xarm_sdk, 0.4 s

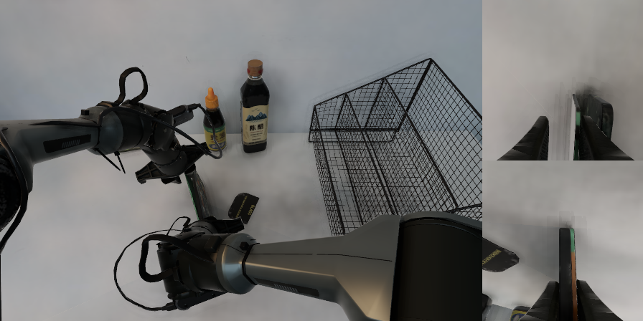R 313 96 46, 64 1 -77, -27 94 -21, 10. L 434 155 73, 35 -5 -93, 36 -91 19, 17. Camera 16 21 556, 69 1 -73, 0 -100 -2
right.set_servo_cartesian([313.3, 95.6, 46.2, -164.8, 37.5, -154.7])
right.set_gripper_position(85)
left.set_servo_cartesian([433.8, 154.9, 73.4, 168.5, -17.5, 25.2])
left.set_gripper_position(149)

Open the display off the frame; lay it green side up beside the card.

right.set_servo_cartesian([317.6, 90.3, 47.2, -179.5, 39.0, -163.5])
right.set_gripper_position(193)
left.set_servo_cartesian([415.6, 140.0, 72.0, 181.3, -18.4, 25.4])
left.set_gripper_position(142)
